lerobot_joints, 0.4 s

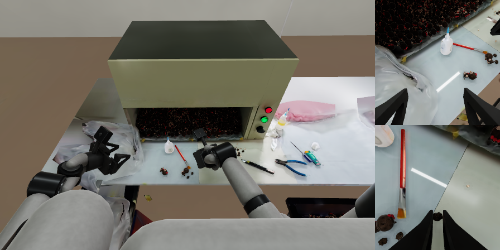R joints 10 0 -24 -97 -12 55 -7, 516 3 53, 51 26 -82, 45 -89 0, 11. L joints 35 51 27 -124 26 18 -44, 456 295 173, 66 -53 -53, -64 -77 -1, 63. Torso joints 720. Base. Camera 66 57 717, 69 0 -72, 0 -100 -1
{"right_j1.pos": 9.9, "right_j2.pos": -0.2, "right_j3.pos": -24.1, "right_j4.pos": -97.4, "right_j5.pos": -12.4, "right_j6.pos": 55.3, "right_j7.pos": -7.4, "right_grip.pos": 12, "left_j1.pos": 35.0, "left_j2.pos": 50.7, "left_j3.pos": 27.1, "left_j4.pos": -124.1, "left_j5.pos": 25.7, "left_j6.pos": 18.5, "left_j7.pos": -43.8, "left_grip.pos": 70, "t1.pos": 720.0, "forward.pos": 0.0, "left.pos": 0.0, "turn_left.pos": 0.0}

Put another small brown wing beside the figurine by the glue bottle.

{"right_j1.pos": 10.0, "right_j2.pos": -0.4, "right_j3.pos": -28.9, "right_j4.pos": -97.1, "right_j5.pos": -13.1, "right_j6.pos": 55.3, "right_j7.pos": -7.3, "right_grip.pos": 5, "left_j1.pos": 35.0, "left_j2.pos": 50.7, "left_j3.pos": 27.1, "left_j4.pos": -124.1, "left_j5.pos": 25.7, "left_j6.pos": 18.5, "left_j7.pos": -43.8, "left_grip.pos": 71, "t1.pos": 720.0, "forward.pos": 0.0, "left.pos": 0.0, "turn_left.pos": 0.0}
